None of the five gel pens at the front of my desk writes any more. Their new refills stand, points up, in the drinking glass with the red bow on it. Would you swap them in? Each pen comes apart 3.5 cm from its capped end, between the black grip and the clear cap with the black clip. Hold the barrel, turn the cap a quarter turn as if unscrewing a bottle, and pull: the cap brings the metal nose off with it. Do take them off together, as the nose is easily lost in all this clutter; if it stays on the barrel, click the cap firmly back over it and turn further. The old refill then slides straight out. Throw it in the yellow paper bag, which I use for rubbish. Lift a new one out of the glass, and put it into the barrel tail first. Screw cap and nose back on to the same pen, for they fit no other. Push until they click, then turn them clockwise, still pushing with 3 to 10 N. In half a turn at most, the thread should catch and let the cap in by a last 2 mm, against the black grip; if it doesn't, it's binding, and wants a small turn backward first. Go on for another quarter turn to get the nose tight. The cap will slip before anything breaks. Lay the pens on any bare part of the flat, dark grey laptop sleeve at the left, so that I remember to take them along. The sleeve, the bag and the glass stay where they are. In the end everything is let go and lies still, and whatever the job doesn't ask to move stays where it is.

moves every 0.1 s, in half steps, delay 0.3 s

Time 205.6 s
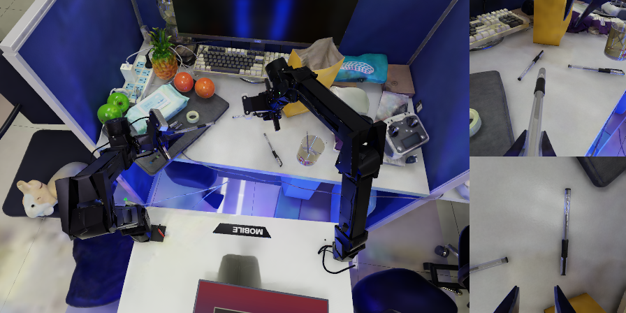C562 R527695397475593526481469593024 L459689372582528550554495416008

R524546552491506485500 L447522512489482515492
R525536534491506487500 L464516507491488511492
R520522522493504491500 L466516505491488509492
R516514521495504492500 L462518505491486509492
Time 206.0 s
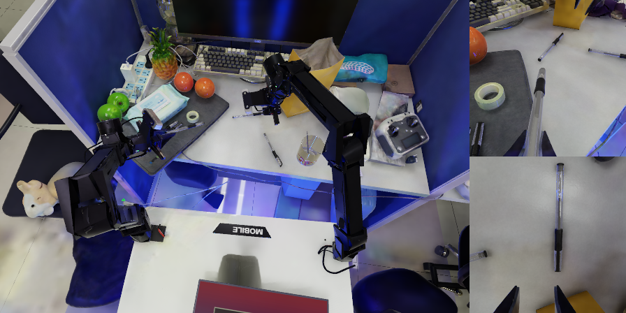C562 R529700405481595524483473595024 L452691374576535556561496421008

R514518519495502492500 L460518507491486509492
R515518513493502493500 L468514507493490507492
R515512511495502492500 L476512504494492504492
R512506505498502494500 L480510502494494504492
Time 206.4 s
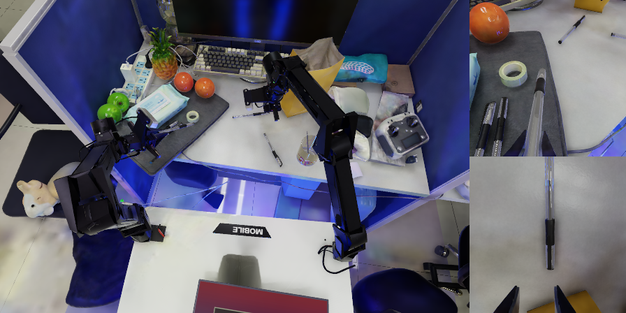C562 R531705410486597520484477596024 L445694376568543560567497426008

R510502499 L482508501494494504492
R510500499 L482506501494494502492
R508500499 L484508501494494502492
R508500499 L484508501496494502492
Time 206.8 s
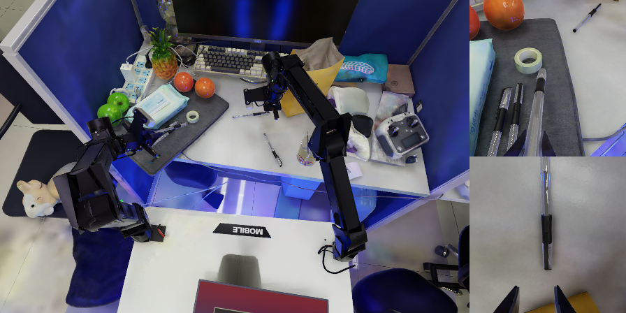C562 R532707412489598518485480597024 L441696377563547562571498430008

R508498499 L488506499496496500492
R506498500 L492504499
R504498500 L496502498
hold
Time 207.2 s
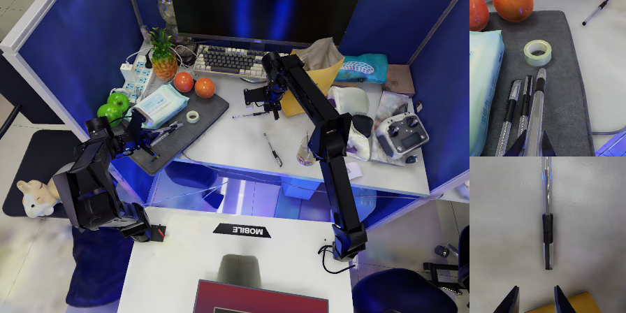C562 R532708412490598518485480597024 L438697378559550563573499432008

hold
hold
hold
hold
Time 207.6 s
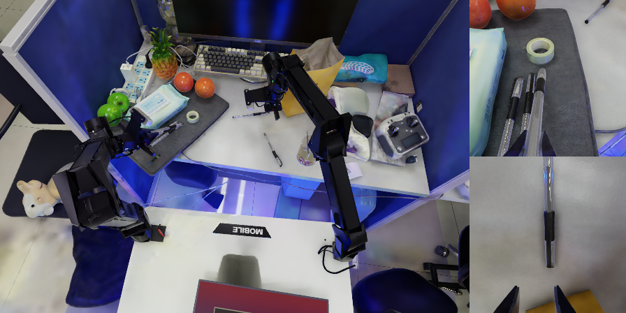C562 R533708412490598518485481597024 L437697378559550563574499432008

hold
hold
hold
R501522510500500500495 L502514500
